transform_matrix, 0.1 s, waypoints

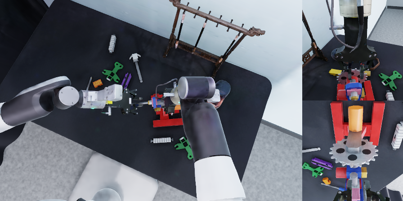R 510 -51 223, -7 26 -96, -84 -53 -8, 22. L 465 33 237, 47 -70 -54, -85 -52 -8, 16. Camera 321 -96 1029, 21 11 -97, 48 -88 0
right matrix: 0.532 -0.844 -0.073 0.510 -0.808 -0.531 0.256 -0.051 -0.255 -0.077 -0.964 0.223; gripper: 0.022
left matrix: 0.225 -0.854 0.470 0.465 -0.497 -0.515 -0.698 0.033 0.838 -0.077 -0.541 0.237; gripper: 0.016

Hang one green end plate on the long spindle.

right matrix: 0.536 -0.841 -0.072 0.500 -0.803 -0.535 0.263 -0.097 -0.260 -0.083 -0.962 0.261; gripper: 0.021
left matrix: 0.148 -0.925 0.349 0.471 -0.712 -0.345 -0.612 0.062 0.686 -0.158 -0.710 0.257; gripper: 0.038
